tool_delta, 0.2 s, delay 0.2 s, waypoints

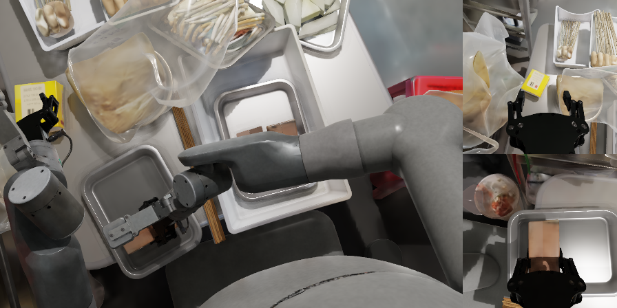R -163 1030 30, -47 84 -26, -48 0 87, 44. L -338 807 210, -42 64 64, 83 0 56, 69. Camera 1088, 0 98 17, 100 0 0

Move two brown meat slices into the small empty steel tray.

R501500501500500500497 L500499500500500500501
